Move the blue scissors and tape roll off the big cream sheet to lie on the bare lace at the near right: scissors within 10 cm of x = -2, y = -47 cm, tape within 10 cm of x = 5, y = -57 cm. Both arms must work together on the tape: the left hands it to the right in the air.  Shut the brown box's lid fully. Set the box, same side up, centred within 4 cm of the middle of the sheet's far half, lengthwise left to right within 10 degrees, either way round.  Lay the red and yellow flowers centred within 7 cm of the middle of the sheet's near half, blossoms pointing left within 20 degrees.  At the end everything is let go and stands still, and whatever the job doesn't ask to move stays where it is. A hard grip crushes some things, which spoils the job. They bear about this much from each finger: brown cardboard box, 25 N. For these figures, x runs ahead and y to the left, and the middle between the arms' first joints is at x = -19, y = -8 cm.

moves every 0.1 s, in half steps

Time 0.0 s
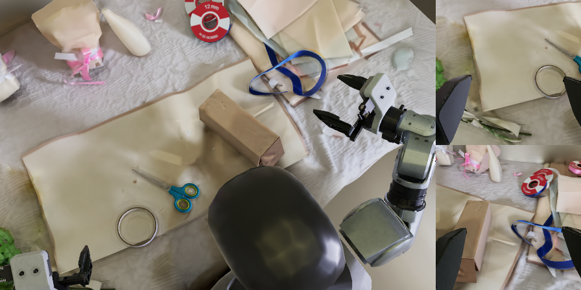C569 R551692350422527557560504580082e578701287 L435697279493558581599493514081e463695225

R496502500499498497500e503498499
R487510499499496490500e511494498
R472524496497492482500e522488495
R457538489496488473500e533480490
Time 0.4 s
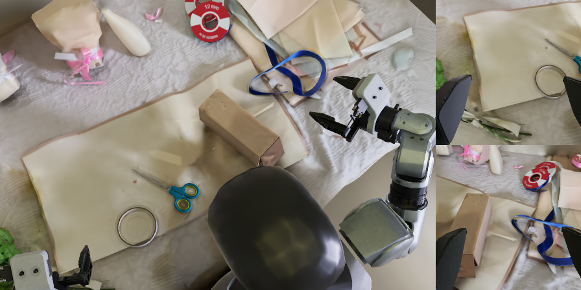C569 R548695350424534555559500581082e580700286 L435697279493558581599493514081e463695225

R441552477492480469500e540474490
R437568462488478466500e543468489
R438582444484476466500e543464489
R445590430480478468500e539464487
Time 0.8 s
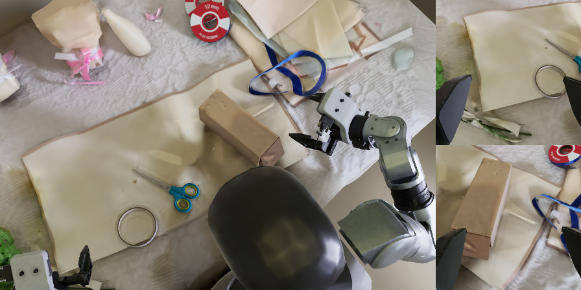C569 R539708343427554543548495588082e587694284 L435697279493558581599493514081e463695225

R456588420479480473500e534464491
R469580419479482477500e528468489
R480562428482486484500e521474492
R486538451488490490500e512484496
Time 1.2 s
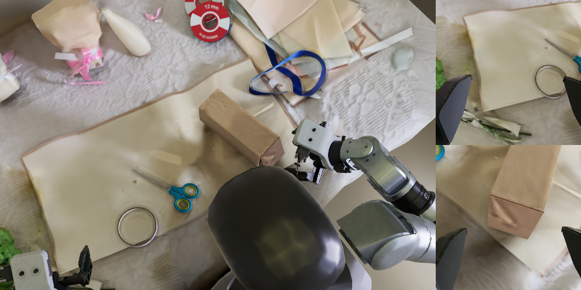C569 R535721331433568528538499592082e592689283 L435697279493558581599493514081e463695225

R493516474493496496500e507492497
R498504492
hold
hold
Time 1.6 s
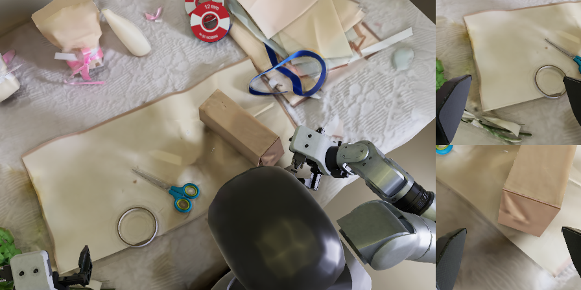C569 R534723328433570526537501593082e593689283 L435697279493558581599493514081e463695225

hold
R503504499500502500489
R503510499500500500489
R500518500502500501475
R499522502502500501480
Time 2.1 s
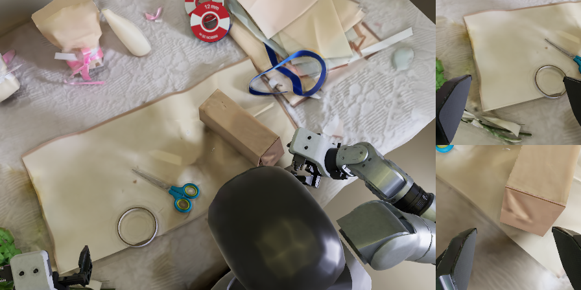C569 R534724328433569525537502593059e593689282 L435697279493558581599493514081e463695225

R501524503503500499471
R501526503501500498480
R502526501501500498471
R502526501500500500480
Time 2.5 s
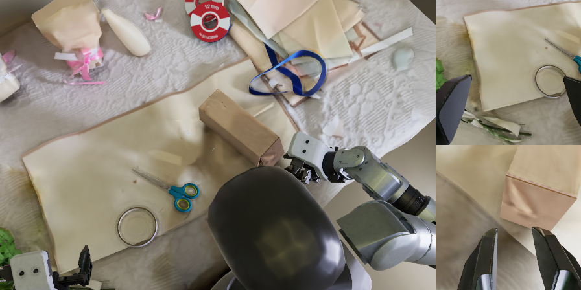C569 R534729328433570525537502593023e592690282 L435697279493558581599493514081e463695225

R496532507502500501479
R494542510503500499489
R479536522503500499495
R466526531
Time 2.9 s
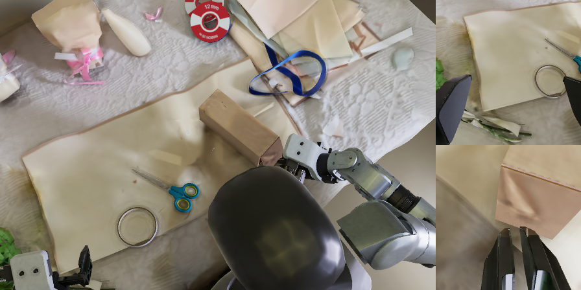C569 R531734330432569526536501593007e590692283 L435697279493558581599493514081e463695225

R465514532
R474512526
R496492507
R513476491
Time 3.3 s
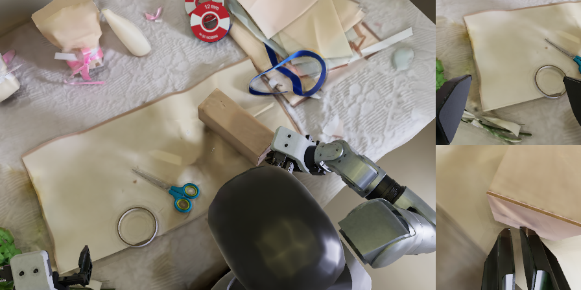C569 R528735333433570525537501593007e587694288 L435697279493558581599493514081e463695225

R518442487500500500515
R510416492501500503515
R505418496501500503517
R502436497502500501510
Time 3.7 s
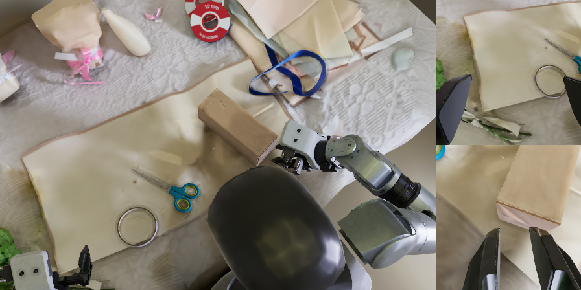C569 R530725332433570526537501593023e589691288 L435697279493558581599493514081e463695225

R500464500502500501506
R499482502
R499492502
R499494502
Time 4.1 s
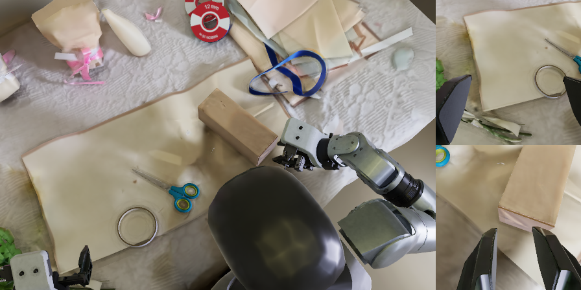C569 R530721332433570526537500593029e590691289 L435697279493558581599493514081e463695225

R499496502
R500496504
R499496502
R499498502
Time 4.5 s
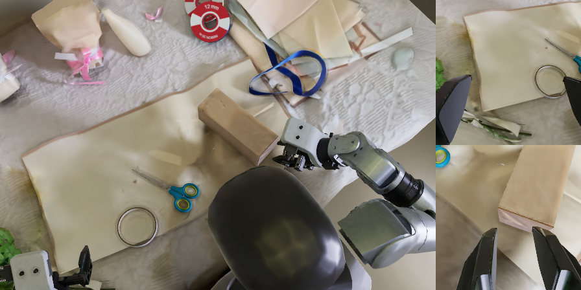C569 R530720332433570526537500593029e590690289 L435697279493558581599493514081e463695225

hold
hold
Re514478511
Re528452520
Re535432527
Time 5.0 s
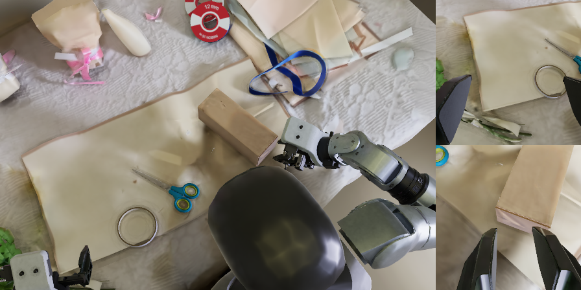C569 R530720332433570526536499593029e592686291 L435697279493558581599493514081e463695225

R497502498e528430527
Re523422531
Re517432530
R503500502497506501500
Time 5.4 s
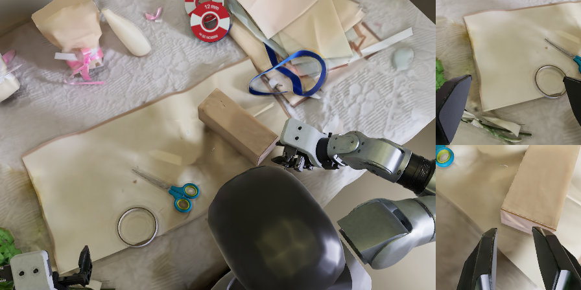C569 R529720331432569525534500594029e596676295 L435697279493558581599493514081e463695225

R504500505498506499500
R507500507
R507502504
R502500504
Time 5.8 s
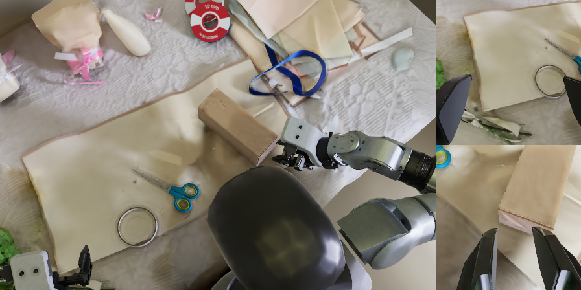C569 R529720332433569526536500593029e596674296 L435697279493558581599493514081e463695225

hold
hold
hold
hold
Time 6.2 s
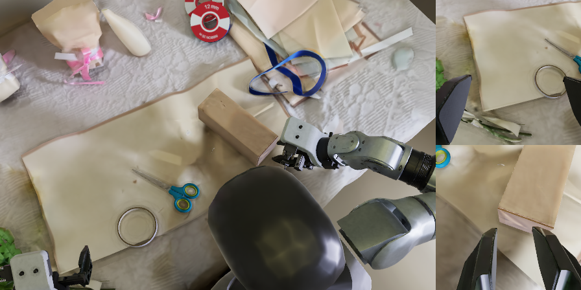C569 R530720332433570526537501593029e596674296 L435697279493558581599493514081e463695225

R497500505499504497505
R492500509498508496505
R485502516493516488517
R480506520488524485514
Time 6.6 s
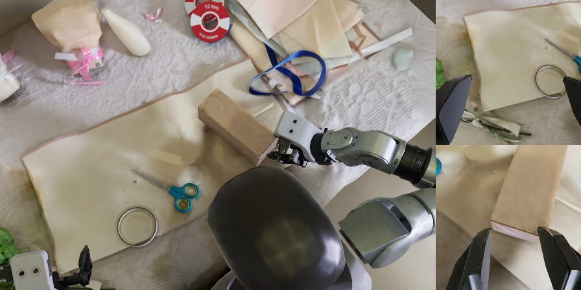C569 R527719335436571530543499590042e593675300 L435697279493558581599493514081e463695225

R477512521484528480524
R486518515482528479517
R492518509484522480510
R496516507486518481515
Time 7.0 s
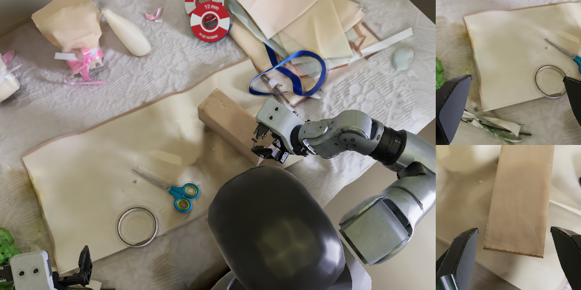C569 R523719339447577534555501583062e586680309 L435697279493558581599493514081e463695225

R493512507490514486514
R491510506490512489509
R493508507494512491500
R491502506495508492500
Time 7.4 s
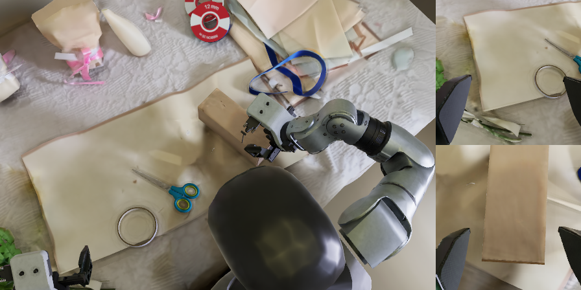C569 R521721341456583535563501578076e579682313 L435697279493558581599493514081e463695225

R491502506495508492505
R490500508494508494505
R492502505495506497500
R494500501
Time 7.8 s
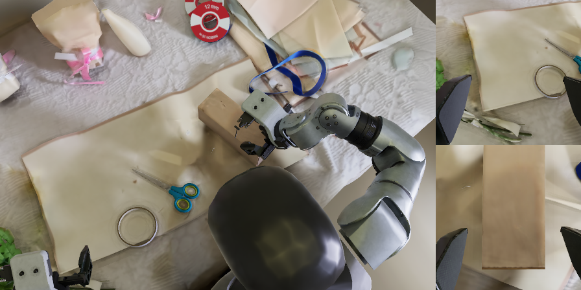C569 R520722343460585535567501574080e577682315 L435697279493558581599493514081e463695225

R496498500
R494496501
R494494501
R494494501
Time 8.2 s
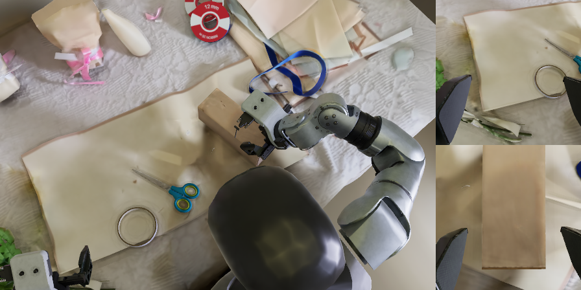C569 R520722343461585534567501574080e576682315 L435697279493558581599493514081e463695225

R494496501
R496498500
hold
hold
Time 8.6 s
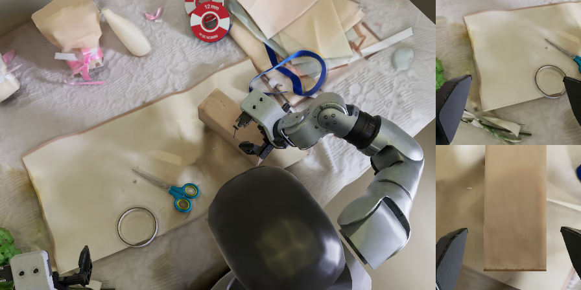C569 R519721343460585535566501575080e576682316 L435697279493558581599493514081e463696225

hold
L499510502e503504502
L498536511496502500500e512518510
L501572524488506500500e525534521
L509604541483510501500e534544531
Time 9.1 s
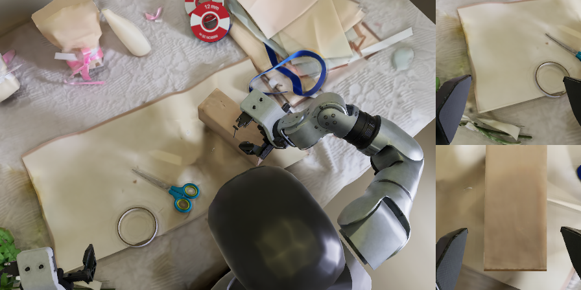C569 R519721343460585534566501575080e576682316 L436703281495560580599491513081e465698226

L528622556480520506500e545548538
L551624568482530510500e551548542
L568608576484536514500e551540542
L571580571489536514500e542530539
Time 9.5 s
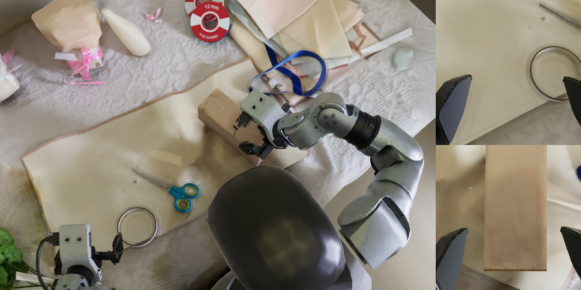C569 R519721343460585535566501575080e576682316 L443724291505567574600493500081e474706233

L554548553494528513500e528518527
L529520528499516509500e515508514
L512504515501508506500
L505498508
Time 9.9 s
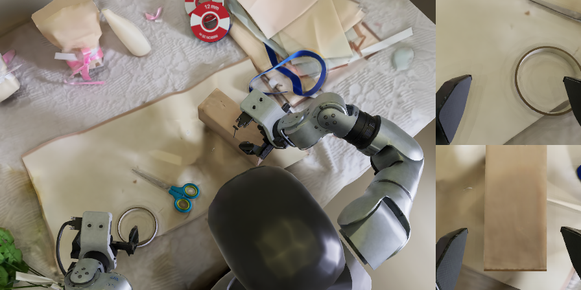C569 R519721343460585535566501575080e576682316 L450730297509570571599497490081e477709236

L503498507
L503496507
L503496507
L504496505
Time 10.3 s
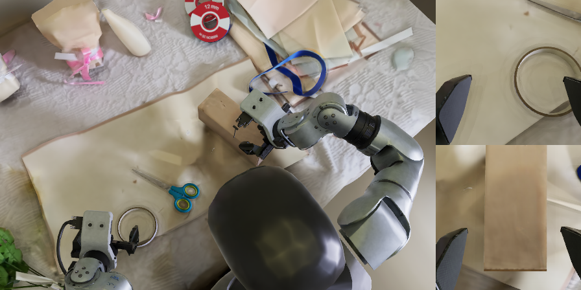C569 R519721343460585535566501575080e576682316 L450730297510570571599498489081e477709236

L502496504
L502496504
hold
hold
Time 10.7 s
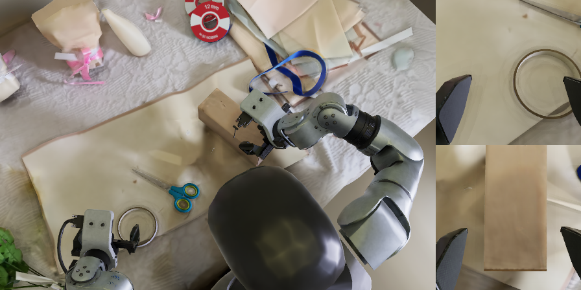C569 R519721343460585535566501575080e576682316 L450730297510570571599498488081e477709236

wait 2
R501516503
R500532507
R500550512
R498554515
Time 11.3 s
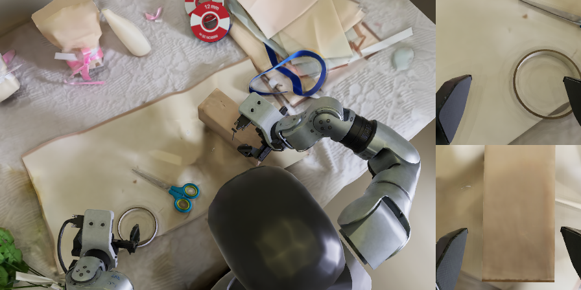C569 R518727343459585533566502575080e575685315 L450730297510570571599498488081e477709236

R500540512
R501532510
R500530507
R500524504501502498494
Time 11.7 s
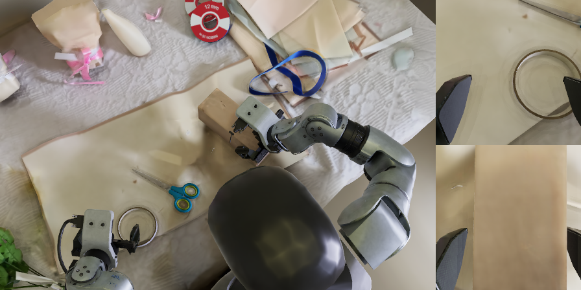C569 R518732344460585534566501575079e574687314 L450730297510570571599498488081e477709236

R502514504501502498494
R503506502501502498487
R503502502503500499487
R502502501501500498487
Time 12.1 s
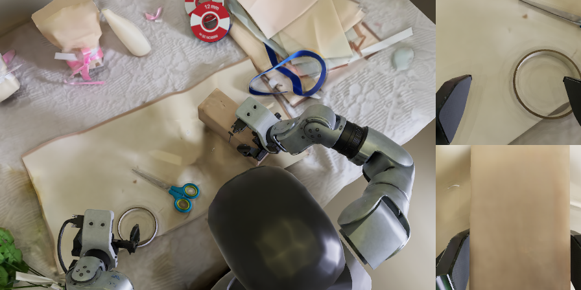C569 R518733345460585534567501574064e574687314 L450730297510570571599498488081e477709236

R502502501501500498487
R502502501500500500487
R501502498500500500494
R502500501500500500494
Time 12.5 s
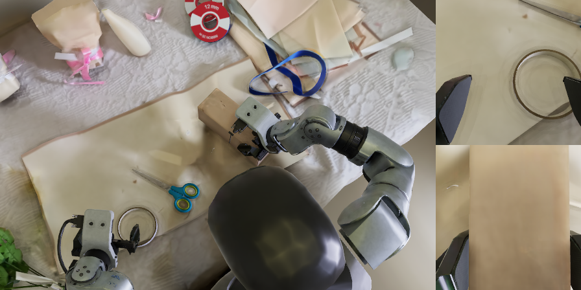C569 R518733345460585535567501574063e574687313 L450730297510570571599498488081e477709236

R504488498500500500494
R507476493500500500504
R508466491
R506462490
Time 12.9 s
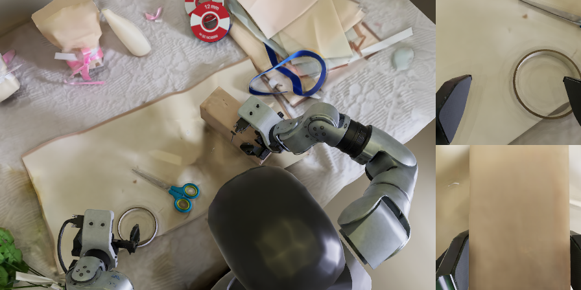C569 R519731344461585535567500574063e575686314 L450730297510570571599498488081e477709236

R503474492
R500484496
R498494499
R498496499
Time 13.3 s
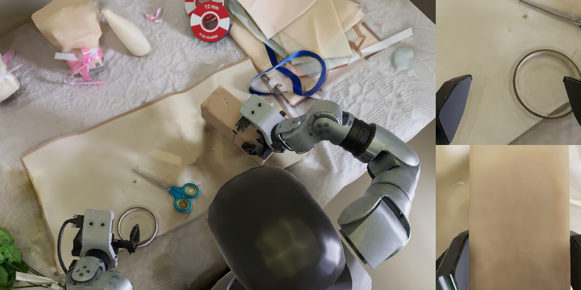C569 R520728343461585535567500574063e575686314 L450730297510570571599498488081e477709236

R497496501
R499496502
hold
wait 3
R492498502503492499500 L499504502500500500494
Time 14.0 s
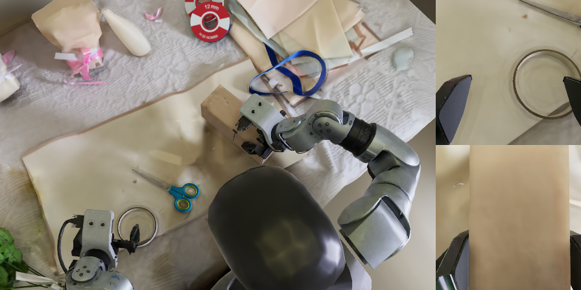C569 R519727343460585535567501575063e575685314 L450730298510570571599498488081e477709237

R481498504506486499500 L499508502500500500494
R466500509511472498500 L500514504500500500487
R457506511514464497500 L500518504500500500487
R454508513515458495500 L501520506498500499487
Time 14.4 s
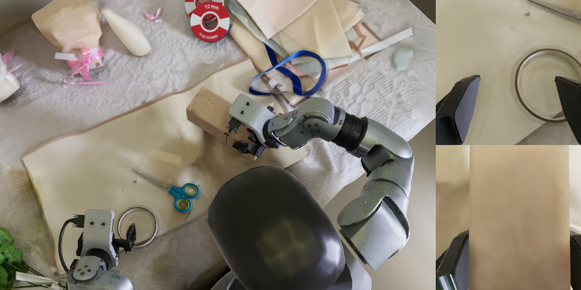C569 R513726344454583532553497585063e572684317 L450732298509570571599499489065e478709237

R452508512515458495500 L501520506500500500487
R451508514517458496500 L502522508500500500487
R451508514517458496500 L502524508500502500487
R451506514517458496500 L504528509498502499487
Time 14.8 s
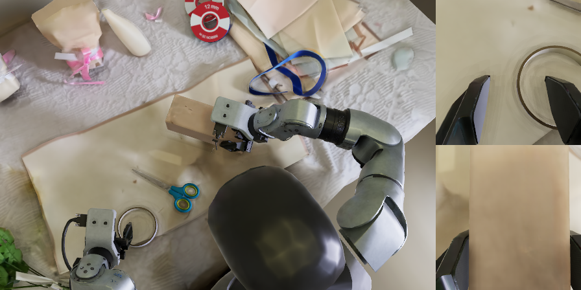C569 R504726346448581526530488595063e566680321 L450736299508570571599499489046e479709238

R448506514517458496500 L503530514500502500487
R448506514517456496500 L504522509501502498487
R448506514518456497500 L504512505501502498487
R450504515518456497500 L503504502501502498487
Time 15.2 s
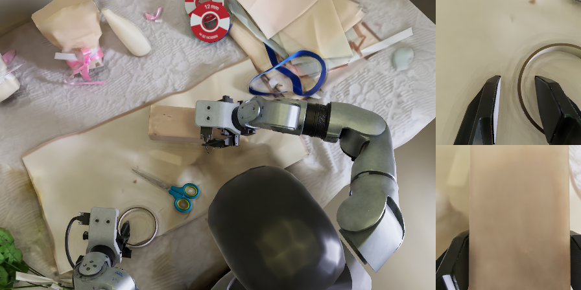C569 R495727348443580519507482598063e561678324 L450739300509570571599499489029e480710238

R448502514518456497500 L502502501500500500487
R447502516518454497500 L502502501501500498487
R449502517520454498500 L502502501501500498489
R450502518520456498500 L502502501501500498491
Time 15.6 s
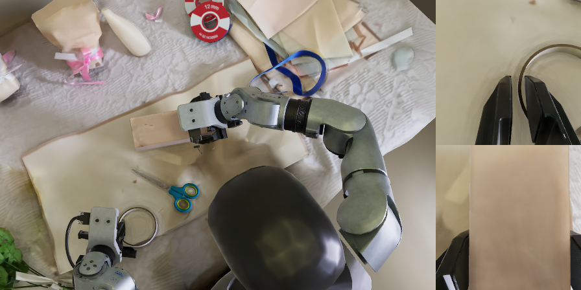C569 R485727349439579509479472594063e552676325 L450739301509570571599499488009e480710239

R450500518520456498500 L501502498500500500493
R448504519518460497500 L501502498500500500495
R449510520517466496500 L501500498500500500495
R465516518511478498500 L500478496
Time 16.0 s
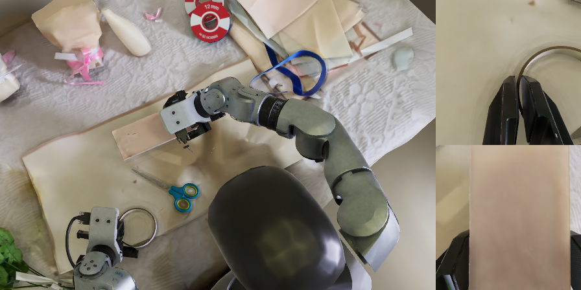C569 R475728350437578501459466584063e540677323 L450739301509570571599498489005e480710238

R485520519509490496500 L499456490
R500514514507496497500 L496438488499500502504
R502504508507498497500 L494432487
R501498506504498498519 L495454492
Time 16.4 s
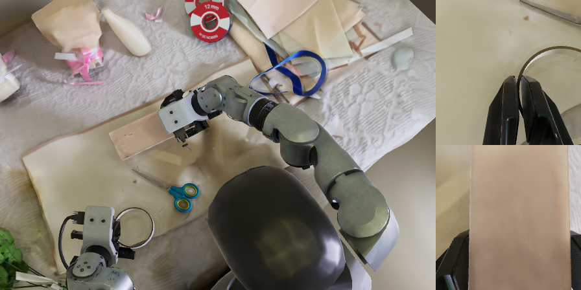C569 R474731353438578502457464583065e534677321 L450730299510570571599498488005e477709238

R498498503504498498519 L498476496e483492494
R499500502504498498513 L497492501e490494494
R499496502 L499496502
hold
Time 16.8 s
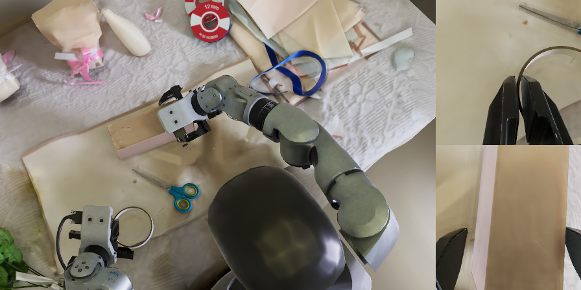C569 R474731353438578502457464582080e534677321 L450728299510570571599498489005e475708237

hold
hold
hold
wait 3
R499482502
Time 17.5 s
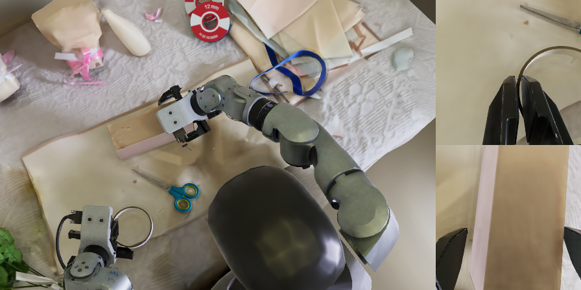C569 R474730353439579503456463582080e535677321 L450728299509570571599499489005e475708237

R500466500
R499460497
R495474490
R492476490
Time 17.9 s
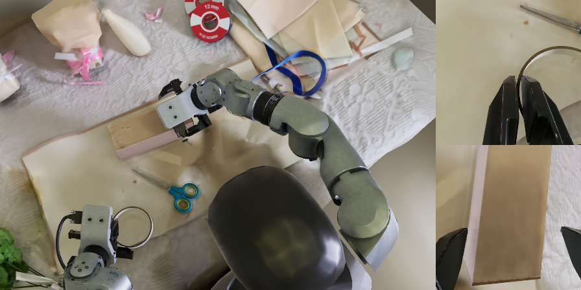C569 R475725354440580504456462581080e538674323 L450728299509570571599499489005e475708237

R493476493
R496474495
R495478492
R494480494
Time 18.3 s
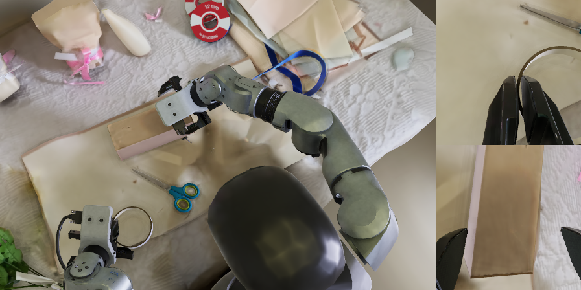C569 R475722354440580504456462581080e539673324 L450728299509570571599499489005e475708237

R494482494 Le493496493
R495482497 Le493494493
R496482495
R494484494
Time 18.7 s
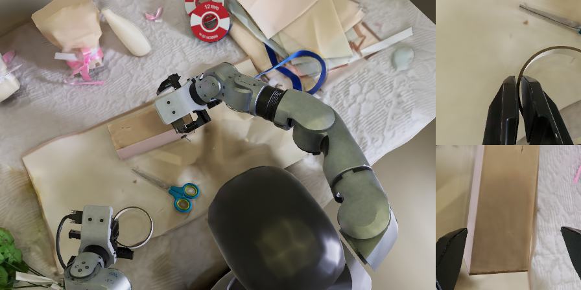C569 R475720354440580504456463581080e540672325 L450728299509570571599499488005e474707236

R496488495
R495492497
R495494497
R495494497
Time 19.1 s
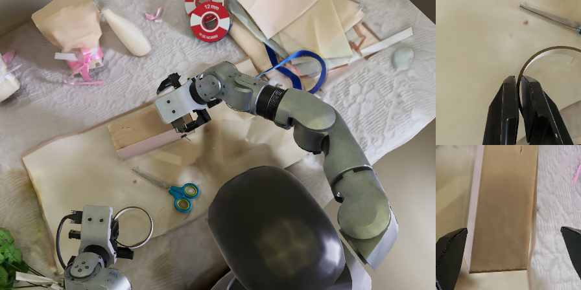C569 R475719354440580504456463582080e540672325 L450728299509570571599499489005e474707236

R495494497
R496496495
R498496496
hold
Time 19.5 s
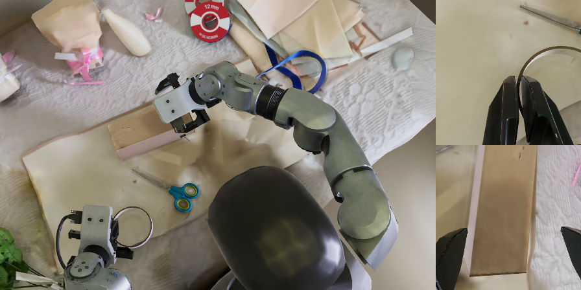C569 R474719353438579502456463582080e540671325 L450728299509570571599499489005e474707236

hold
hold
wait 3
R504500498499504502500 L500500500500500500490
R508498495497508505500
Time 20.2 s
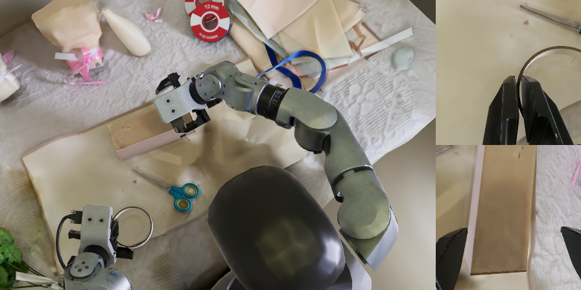C569 R474718353438579503457463582080e541672325 L450728299509570571599499489005e474707236

R515494491492520512491
R520492484491528518491
R524486477489534521487
R522482473489534524491
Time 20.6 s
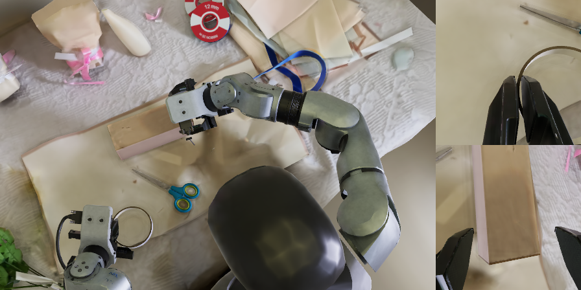C569 R479718352433574509473464589069e550673326 L450728299509570571599499489005e474707236

R523478475489536524487 L511496512
R523478475491536525491 L520492525503502502496
R521476478492534523487 L536484544508504503496
R518478483493530522491 L544480557510504504496
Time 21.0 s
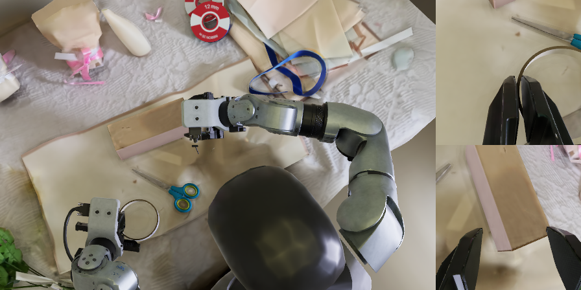C569 R484716347427565521500469595052e560678324 L454726304510568573599499487005e475708239

R515478488494526517494 L546480558508504505496
R518482490494526517491 L548482559507506504496
R519484489494526517491 L549482560507506504496
R519486489494524517495 L553480565508506505496
